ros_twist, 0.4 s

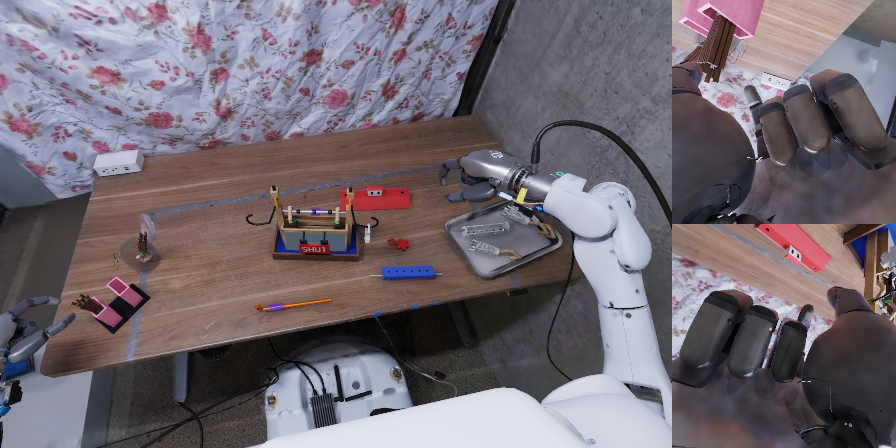R 480 -297 297, 26 35 -90, -96 9 -25, 20, tips -44 -140 235, -43 -170 238, -20 -140 138, -1 -141 133, 16 -150 128. L 413 597 143, 50 -50 -71, 71 71 0, 46, tips -89 135 214, -89 194 219, -43 153 124, -25 150 119, -9 162 112. Camera 41 38 878, 56 -10 -83, -18 -98 0

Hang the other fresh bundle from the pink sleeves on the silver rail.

right_twist: {linear: {x: -0.001, y: 0.003, z: -0.001}, angular: {x: 0.00, y: 0.00, z: 0.00}}
right_gripper: {position: 0.023}
right_thumb: {thumb_x: 0.000, thumb_y: 0.000, thumb_z: 0.000}
right_index: {index_x: 0.000, index_y: 0.000, index_z: 0.000}
right_middle: {middle_x: 0.000, middle_y: 0.000, middle_z: 0.000}
right_ring: {ring_x: 0.000, ring_y: 0.000, ring_z: 0.000}
right_little: {little_x: 0.000, little_y: 0.000, little_z: 0.000}
left_twist: {linear: {x: 0.004, y: -0.005, z: 0.000}, angular: {x: 0.04, y: 0.00, z: 0.07}}
left_gripper: {position: 0.048}
left_thumb: {thumb_x: 0.000, thumb_y: 0.000, thumb_z: 0.000}
left_index: {index_x: 0.000, index_y: 0.000, index_z: 0.000}
left_middle: {middle_x: 0.000, middle_y: 0.000, middle_z: 0.000}
left_ring: {ring_x: 0.000, ring_y: 0.000, ring_z: 0.000}
left_little: {little_x: 0.000, little_y: 0.000, little_z: 0.000}
